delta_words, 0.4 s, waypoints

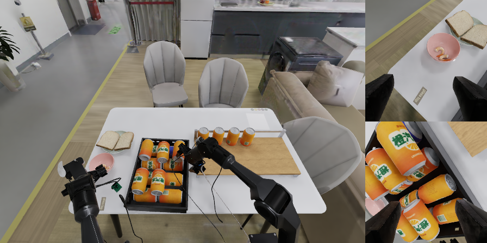R 19 709 433, -37 89 25, 68 44 -59, 73. L -385 666 328, -43 75 51, 77 1 64, 83. Camera 895, 1 71 70, 100 -1 0

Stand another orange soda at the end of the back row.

R left 87 down 21 near 56 tipaway 22 ccw 17 tipright 16 close 1
